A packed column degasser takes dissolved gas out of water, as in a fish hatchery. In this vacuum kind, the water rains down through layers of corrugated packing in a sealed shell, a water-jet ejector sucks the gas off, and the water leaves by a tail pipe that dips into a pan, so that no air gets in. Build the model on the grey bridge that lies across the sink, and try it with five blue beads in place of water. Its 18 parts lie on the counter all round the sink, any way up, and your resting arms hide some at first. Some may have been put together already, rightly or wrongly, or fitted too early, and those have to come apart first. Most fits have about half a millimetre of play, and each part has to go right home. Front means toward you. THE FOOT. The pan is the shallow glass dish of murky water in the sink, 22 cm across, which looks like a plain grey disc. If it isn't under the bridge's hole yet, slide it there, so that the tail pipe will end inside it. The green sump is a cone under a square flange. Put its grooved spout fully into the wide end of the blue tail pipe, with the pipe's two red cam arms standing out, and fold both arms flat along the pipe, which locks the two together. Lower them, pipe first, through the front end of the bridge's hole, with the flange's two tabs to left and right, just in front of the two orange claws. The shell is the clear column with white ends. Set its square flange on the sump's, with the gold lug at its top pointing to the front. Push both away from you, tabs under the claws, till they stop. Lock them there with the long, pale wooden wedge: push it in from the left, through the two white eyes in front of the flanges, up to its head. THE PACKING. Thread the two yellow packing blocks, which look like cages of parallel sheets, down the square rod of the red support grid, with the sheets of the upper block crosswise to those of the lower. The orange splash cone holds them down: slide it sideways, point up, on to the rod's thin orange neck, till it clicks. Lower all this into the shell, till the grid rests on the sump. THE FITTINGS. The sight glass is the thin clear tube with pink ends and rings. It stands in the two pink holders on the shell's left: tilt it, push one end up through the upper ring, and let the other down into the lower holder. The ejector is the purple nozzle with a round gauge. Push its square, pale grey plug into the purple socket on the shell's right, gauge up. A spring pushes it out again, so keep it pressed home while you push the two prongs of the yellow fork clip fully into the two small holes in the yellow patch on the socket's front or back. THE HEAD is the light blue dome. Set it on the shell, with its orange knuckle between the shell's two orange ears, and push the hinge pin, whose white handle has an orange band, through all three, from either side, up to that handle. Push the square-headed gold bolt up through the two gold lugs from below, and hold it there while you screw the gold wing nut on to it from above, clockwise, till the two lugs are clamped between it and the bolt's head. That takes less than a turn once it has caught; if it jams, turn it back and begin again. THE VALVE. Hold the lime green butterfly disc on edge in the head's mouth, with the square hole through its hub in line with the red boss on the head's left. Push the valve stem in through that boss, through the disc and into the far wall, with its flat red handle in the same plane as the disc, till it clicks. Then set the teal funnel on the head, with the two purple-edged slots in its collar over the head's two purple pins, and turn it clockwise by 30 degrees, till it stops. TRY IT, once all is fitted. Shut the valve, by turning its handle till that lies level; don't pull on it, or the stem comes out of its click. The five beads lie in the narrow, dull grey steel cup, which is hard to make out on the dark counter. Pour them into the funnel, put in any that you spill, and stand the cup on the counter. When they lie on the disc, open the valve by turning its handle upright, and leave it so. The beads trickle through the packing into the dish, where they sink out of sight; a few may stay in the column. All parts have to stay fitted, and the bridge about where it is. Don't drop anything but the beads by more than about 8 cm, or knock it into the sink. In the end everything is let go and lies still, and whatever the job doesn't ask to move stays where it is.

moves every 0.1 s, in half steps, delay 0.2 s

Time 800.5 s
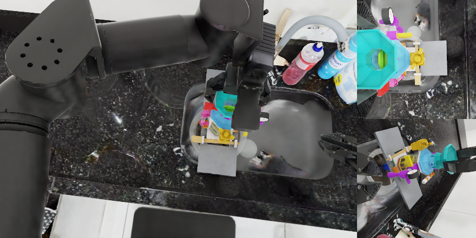C572 R594668293435557550560499580010e618622177 L536664316501600500401501515100e458582294

L500476500
L500454500
L498440502498496496500
L494442505495492494500
L485464508487482489500
L479484506480476484500
L471500507478472482500
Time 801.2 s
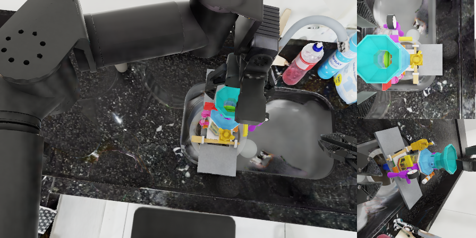C572 R594668293435557550560499580010e618622177 L535655315502600497401502513100e456579294

L470504503478472484500
L470504503478474484500
L472502503478474482500
L472502505476472482500
L470504503476472484500
